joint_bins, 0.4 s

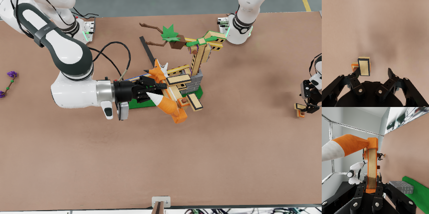R joints -10 35 51 -89 60 130 -25, 566 29 414, -15 96 -25, 20 -21 -96, 31. L joints 40 24 -13 -124 10 148 122, 499 798 44, 0 0 -100, -98 18 0, 90. Camera 867 30 1046, -34 -1 -94, 2 100 -2

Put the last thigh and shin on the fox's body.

128 128 128 128 128 128 128 1 128 128 128 128 128 128 128 255
